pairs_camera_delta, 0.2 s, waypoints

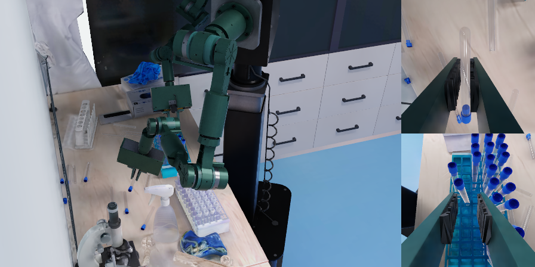R -100 -20 2047, 12 99 -2, -98 12 -18, 23. L -230 149 1872, -26 58 77, 94 34 6, 11. Base. Head 12 65. Camera 1352, 0 -80 -61

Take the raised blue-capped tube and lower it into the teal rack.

R: position x=-2 y=-18 z=-19 rotation rx=-0.2 ry=+0.7 rz=+0.3 grip=-1 | L: position x=+2 y=-22 z=+0 rotation rx=-1.4 ry=+4.3 rz=+15.7 grip=-4 | base forward=+0 left=+0 turn_left=+0.0 | head pan=+0.0 tilt=-0.1
